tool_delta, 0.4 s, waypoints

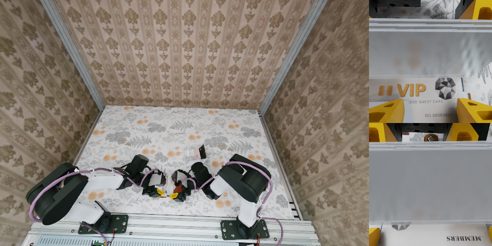R -49 821 288, -90 43 4, 4 0 100, 85. L -96 813 277, 77 63 -7, -5 -5 -100, 42. Camera 837, 1 76 65, 100 -1 0

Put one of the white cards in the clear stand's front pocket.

R495498482500500500498 L515492494503503503499
